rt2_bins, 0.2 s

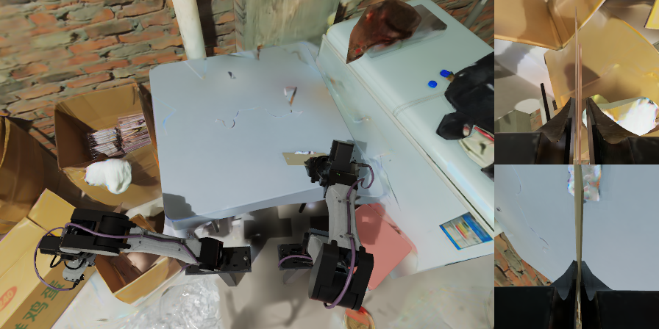R 277 -165 818, 65 -1 -76, -75 5 -65, 2. L 113 621 585, 15 25 -96, 26 93 28, 10. Camera -160 48 1639, 48 -1 -88, -5 -100 -2

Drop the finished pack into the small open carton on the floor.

0 119 129 130 128 130 128 255 126 121 100 127 129 129 255
